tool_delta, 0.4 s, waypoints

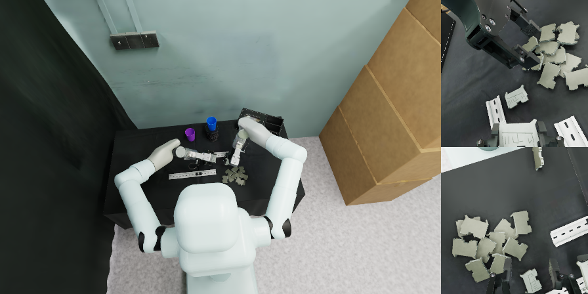R 26 1206 620, -30 91 -29, -94 -23 25, 46. L -72 1237 671, 72 67 18, -18 43 -88, 47. Camera 1336, -2 85 52, 100 2 0

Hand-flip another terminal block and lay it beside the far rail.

R483483510515480491501 L489493527490488470489
